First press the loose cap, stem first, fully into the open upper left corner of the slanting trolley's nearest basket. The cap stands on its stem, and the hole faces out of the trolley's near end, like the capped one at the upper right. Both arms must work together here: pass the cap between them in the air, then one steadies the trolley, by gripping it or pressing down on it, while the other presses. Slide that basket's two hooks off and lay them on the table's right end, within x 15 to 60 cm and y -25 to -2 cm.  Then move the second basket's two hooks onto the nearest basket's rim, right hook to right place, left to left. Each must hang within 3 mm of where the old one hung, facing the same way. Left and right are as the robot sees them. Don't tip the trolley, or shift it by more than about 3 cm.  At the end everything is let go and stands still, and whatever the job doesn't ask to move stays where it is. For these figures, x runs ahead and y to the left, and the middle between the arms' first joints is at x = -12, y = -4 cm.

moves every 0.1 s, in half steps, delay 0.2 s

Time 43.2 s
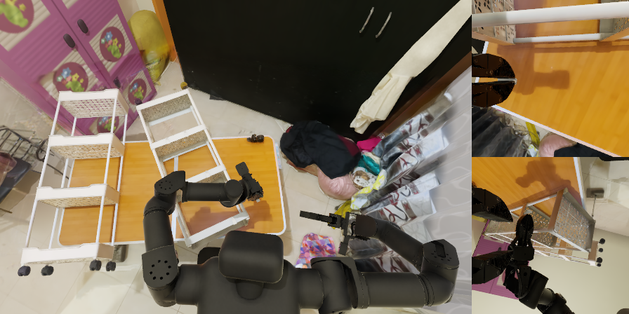C567 R573784303408526528469406485046e642697241 L528819328517599504590483541003e440732304

L511574498
L503548495
L502546497
L512562501
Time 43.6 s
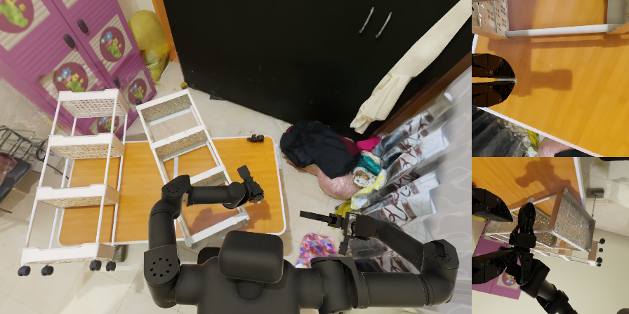C567 R573784303408526528469406485046e642697241 L530830328517599504589483542003e444737301

L508570496
L503548495
L503538499
L506538499
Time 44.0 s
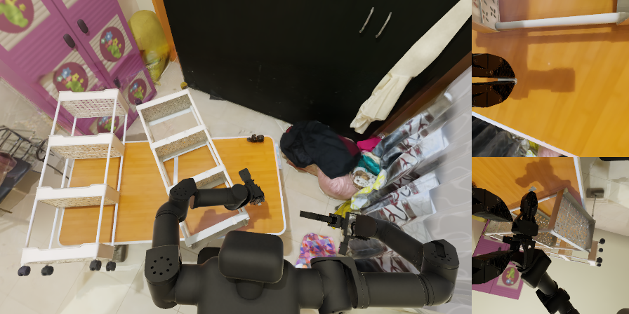C567 R573784303408526528469406485046e642697241 L532841329517598504589483542003e449741299

L502536497e516522484
L502530497e511520484
L505524496
L505518496
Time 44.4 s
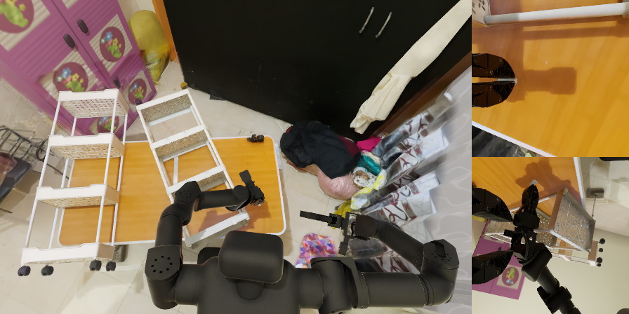C567 R573784303408526528469406485046e642697241 L533848330517599504589483541003e453743298

L504516498
L502514497
L502514497
L501514498
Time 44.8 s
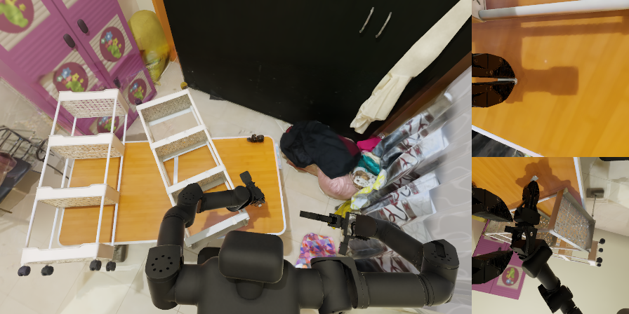C567 R573784303408526528469406485046e642697241 L534851330517598504589483542003e456745296

L502514497
L501510496501500498517
L499506494501500498517e496510492
L498504496500500500513
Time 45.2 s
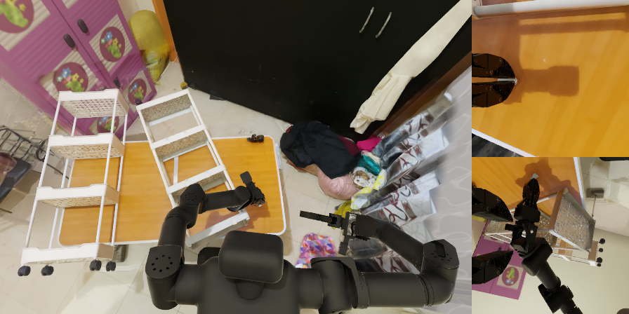C567 R573784303408526528469406485046e642697241 L534852330518598505589482542006e457746296

L501502496497500501505
hold
hold
hold
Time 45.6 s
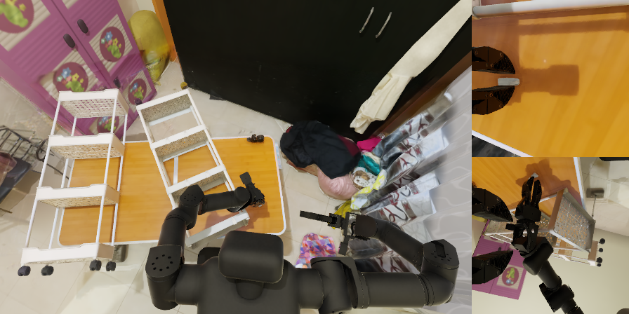C567 R573784303408526528469406485046e642697241 L534853329517598504589483542019e456746295

hold
L492456497
L486412495
L486390503
L488390499
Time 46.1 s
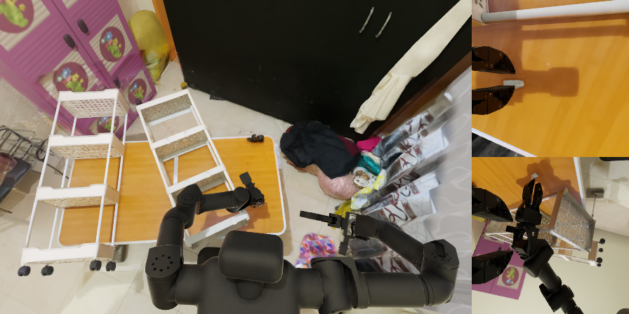C567 R573784303408526528469406485046e642697241 L532845328516599504589484542019e451744297

L487392498
L487390498
L486392500502500497505
L486392500502500497505
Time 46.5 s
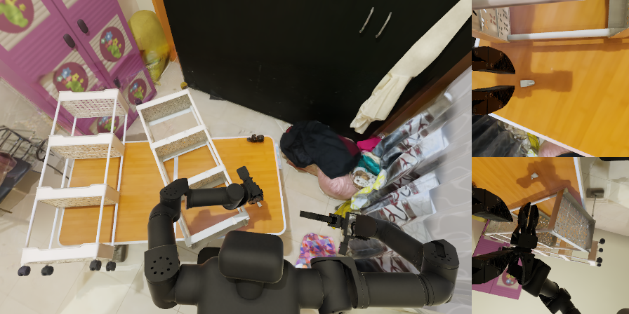C567 R573784303408526528469406485046e642697241 L528823327516599504589484542019e440737300

L476406489500500500506
L470420477496500502500
L459450460495502504510
L456472455495502504508e462466503
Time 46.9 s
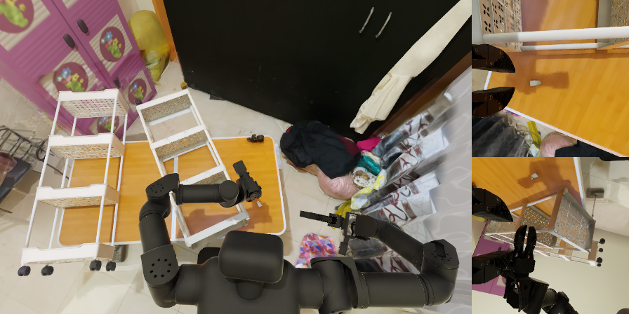C567 R573784303408526528469406485046e642697241 L523804324516599502589485542025e431731302

L457486453494500505506e468466505
L455488457494500508508
L452492450492502509507
L455494452493502507505
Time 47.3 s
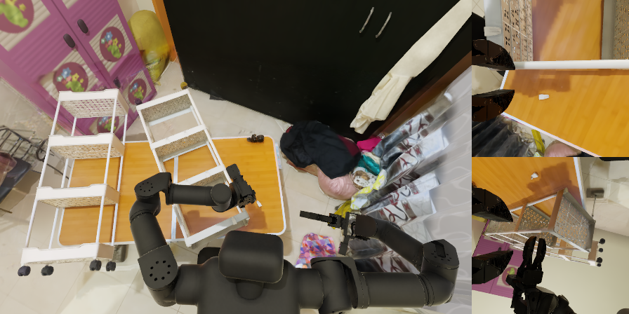C567 R573784303408526528469406485046e642697241 L514800315512599498590490542034e424725301

L470496470e480476501
L476496474498500503500e485472504
L474494477499500504500
L475496476497500505500
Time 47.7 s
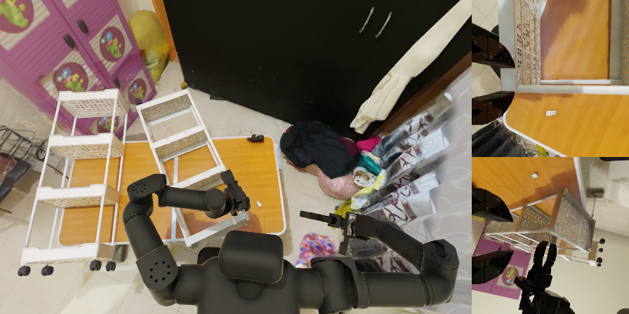C567 R573784303408526528469406485046e642697241 L507799307508599494591495542038e419723300

L479498481
L486498485497500501500
L487498487e493484503
L489498488498500503500e497482505
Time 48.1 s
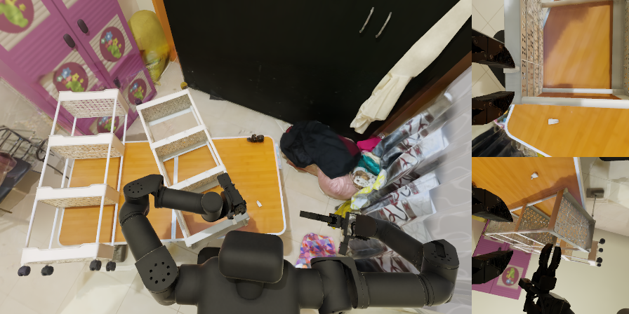C567 R573784303408526528469406485046e642697241 L503798303507600492591497542038e417721300

L487498494
L491500492
L491500492
L491498492499500502500
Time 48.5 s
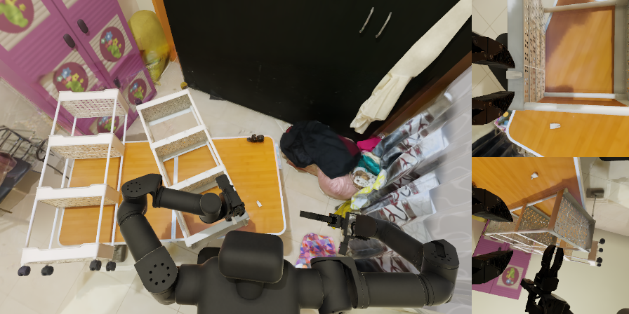C567 R573784303408526528469406485046e642697241 L501798301505599491591499542038e416719300

L493498495
hold
hold
hold
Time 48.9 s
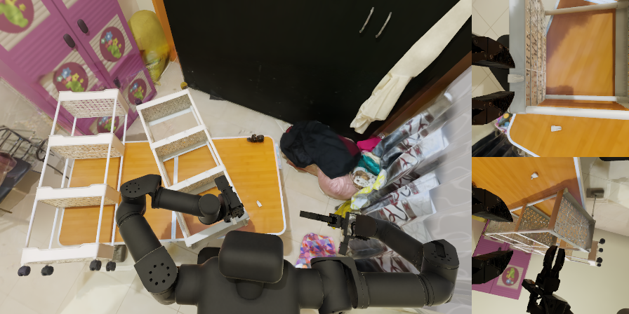C567 R573784303408526528469406485046e642697241 L500798300505599491591499542038e415719299

L500522500500500500494
L500542500500500500494
L498542496497500501488
L499532497497500501488
L500518500500500500488
L501510498500500500488
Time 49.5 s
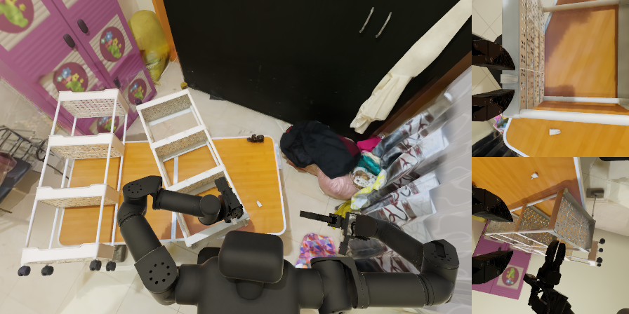C567 R573784303408526528469406485046e642697241 L500805301505599490591500542027e416721299

L501506498500500500488
L501504498500500500489
L501502498500500500491
L503502499500500500493
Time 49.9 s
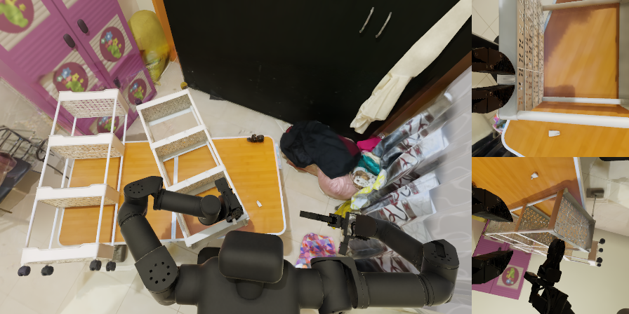C567 R573784303408526528469406485046e642697241 L500806300505599491591500542012e416722299

L501502498500500500495
L500502500500500500495
hold
hold
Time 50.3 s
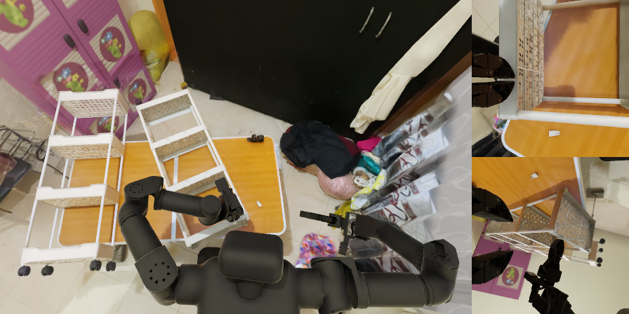C567 R573784303408526528469406485046e642697241 L500806300505599491591500542003e416722299

hold
L505500489500500500504
L511500476
L514492469
L513484470e514490512
L509458484e507474515
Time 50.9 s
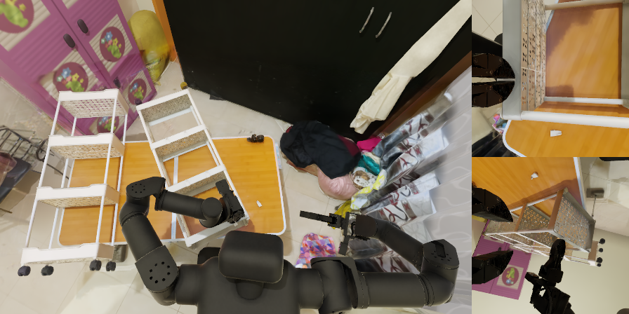C567 R573784303408526528469406485046e642697241 L502805297505599491590500543003e418722300

L503434495
L502452504
L502482504
L499496502
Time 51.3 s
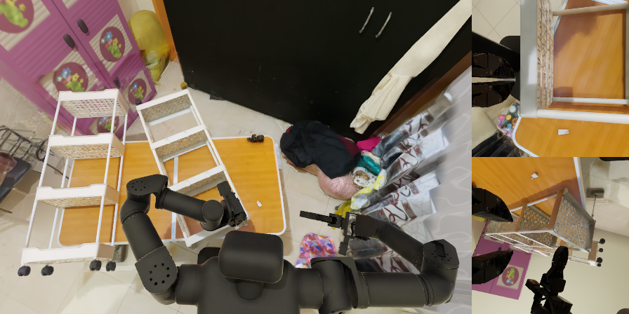C567 R573784303408526528469406485046e642697241 L503797295505599491591500542003e419719301

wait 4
L511498530502500497500
L519498557506500495500
L524498575508498496500
L517500546
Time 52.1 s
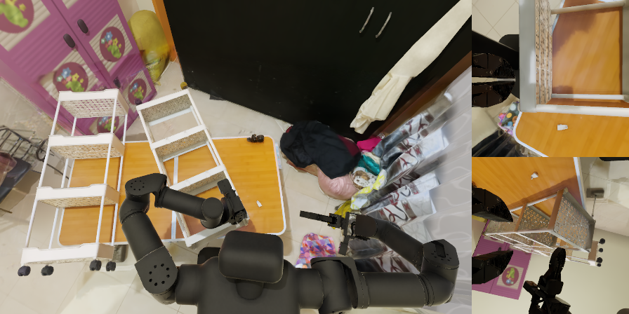C567 R573784303408526528469406485046e642697241 L504797300506599492591497542003e419718302

L517498546503500495500
L523500559505500493500
L524498575507498493500
L517498546505498496500
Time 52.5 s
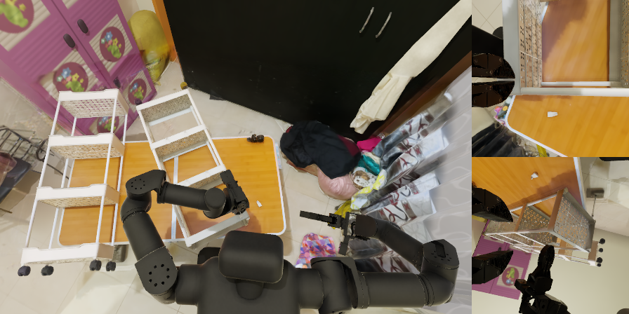C567 R573784303408526528469406485046e642697241 L508797311509599495591493542003e420717303

L514498546504498498500
L523500559505500496500e515512503
L525498573507500493500e518514502
L516502540
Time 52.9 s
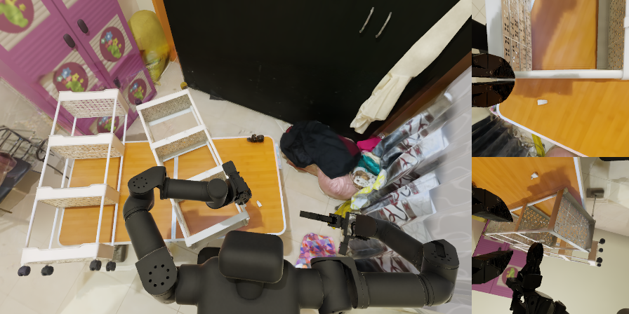C567 R573784303408526528469406485046e642697241 L512796323512599499590489542003e423717304

L517510543504498498500
L526520554505500496500
L521520551505500496500
L516538537e521530497
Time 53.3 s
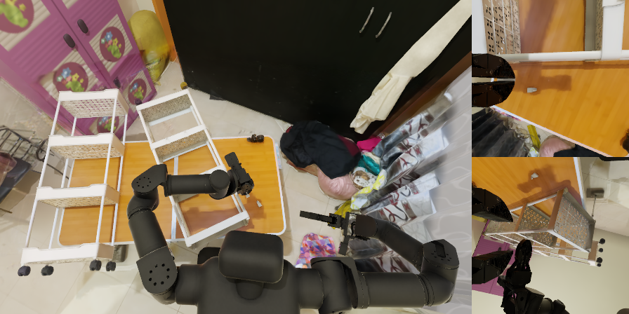C567 R573784303408526528469406485046e642697241 L517798333516599502590485541003e427719305

L520558528501498498500e528542495
L516554516
L512556508
L512566503
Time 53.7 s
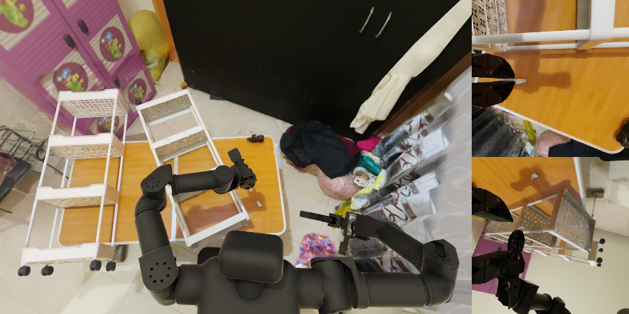C567 R573784303408526528469406485046e642697241 L520806340517598504589483542003e432724305

L511578495
L505550496e515532489
L504550498e516534487
L513562502
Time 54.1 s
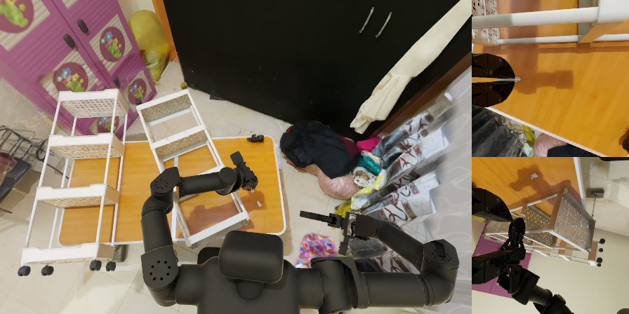C567 R573784303408526528469406485046e642697241 L522818341517599504589483542003e438729304

L514574497
L505550496
L505552496
L511564502
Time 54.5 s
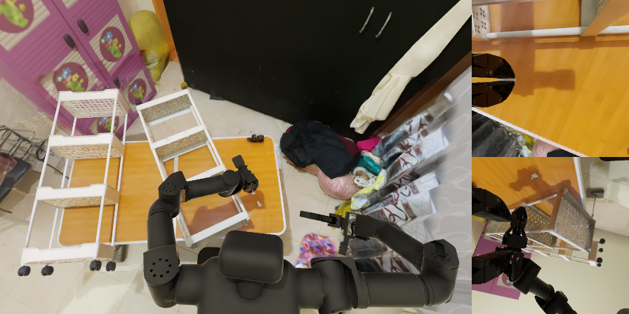C567 R573784303408526528469406485046e642697241 L524830341517598504589483542003e443735302

L511572495
L504550498
L504542498
L506540499
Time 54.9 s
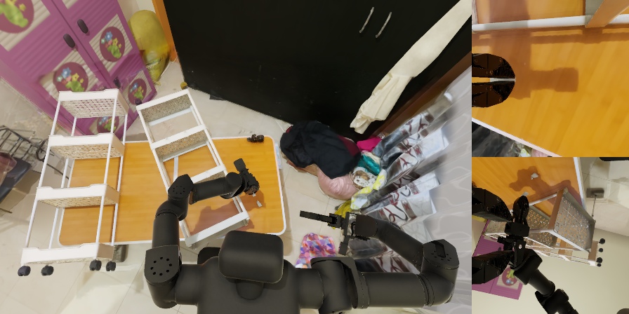C567 R573784303408526528469406485046e642697241 L526841342517598504589483542003e450739301

L505538496
L504532498
L501526498
L502522497
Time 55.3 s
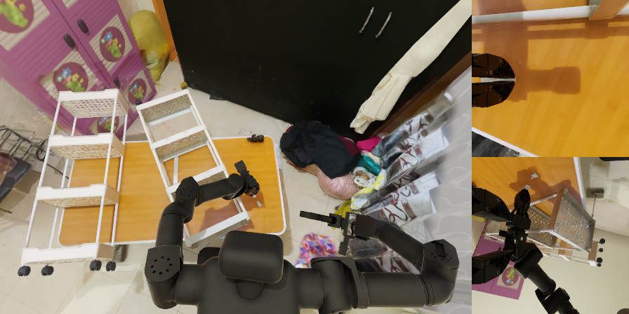C567 R573784303408526528469406485046e642697241 L528847342517598504589483542003e455741299

L501518498
L502516497e508514488
L502514497e507514490
L506514495
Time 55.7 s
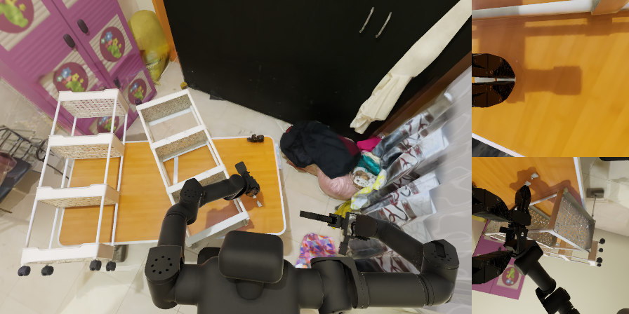C567 R573784303408526528469406485046e642697241 L527851343517599505589483542004e458742298

L504512498
L501508498501500498517
L501506498501502498517
L499504497500502500513
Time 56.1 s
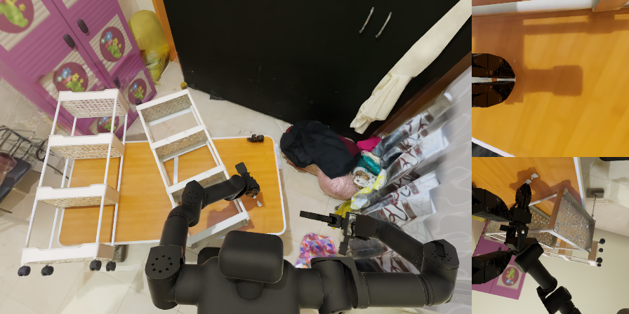C567 R573784303408526528469406485046e642697241 L528853342518598504589482542006e460744297

L499504497499500502505
hold
hold
hold
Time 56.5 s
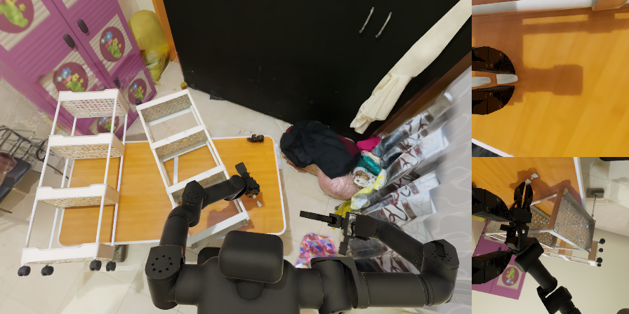C567 R573784303408526528469406485046e642697241 L528853342518598504589482542019e459744297

L491454496
L485406494
L485380504
L492378502
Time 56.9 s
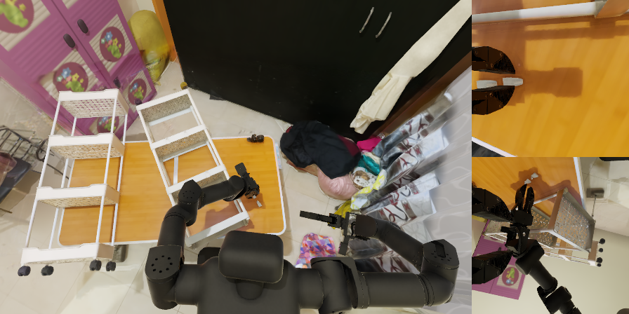C567 R573784303408526528469406485046e642697241 L525845341516599503589484542019e453741299

L488380499502502497505
L487380501502500497505
L483384503
L482386505
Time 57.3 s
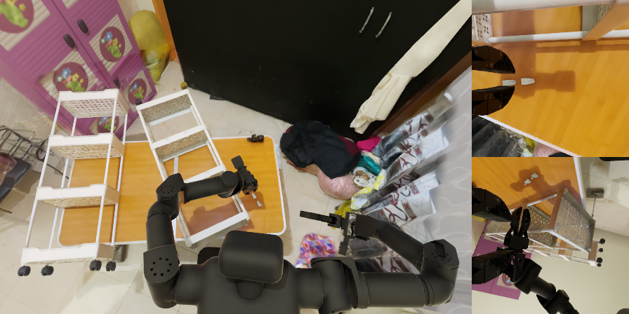C567 R573784303408526528469406485046e642697241 L522821340517599503589484542022e438734302

L461410514500500500500
L441432523499500502500
L430462527497500505509
L434480530497500505509
